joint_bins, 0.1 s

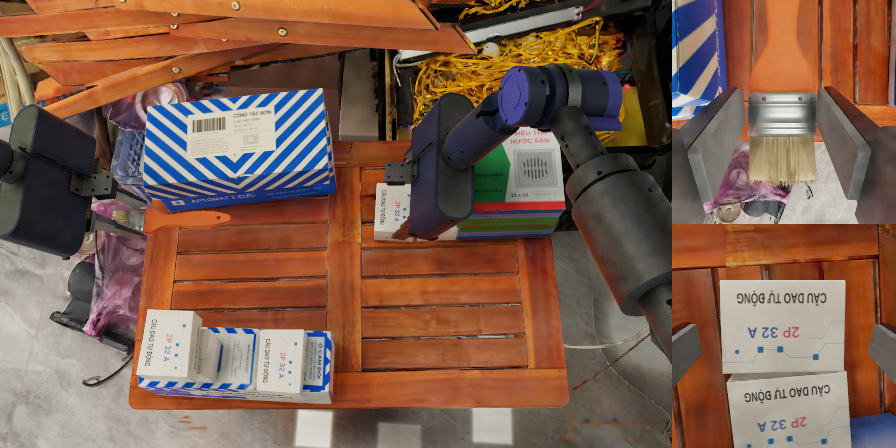R joints 151 -86 -110 -16 42 68 -79, 635 -102 60, 5 34 -94, 100 -1 4, 90. L joints 54 79 -72 -68 -44 84 56, 564 248 132, 4 -46 -89, -100 -10 0, 36. Camera 270 -94 884, 37 9 -93, 8 -99 -7

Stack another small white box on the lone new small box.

129 127 128 133 128 125 126 255 128 128 128 128 128 128 128 0
